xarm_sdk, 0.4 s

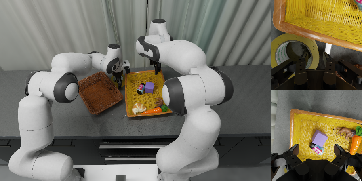R 580 -224 204, 0 0 -100, -97 -25 0, 85. L 605 17 39, -2 0 -100, -97 -25 2, 37. Camera -218 -88 982, 62 -1 -78, -4 -100 -1
right.set_servo_cartesian([579.6, -224.0, 204.4, -179.9, 0.2, -75.8])
right.set_gripper_position(848)
left.set_servo_cartesian([605.0, 16.9, 39.2, 178.9, 0.5, -75.4])
left.set_gripper_position(374)

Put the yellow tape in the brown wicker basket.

right.set_servo_cartesian([579.8, -224.0, 204.4, -179.9, 0.1, -75.8])
right.set_gripper_position(850)
left.set_servo_cartesian([608.0, 13.7, 30.1, 179.8, 0.0, -74.9])
left.set_gripper_position(2)
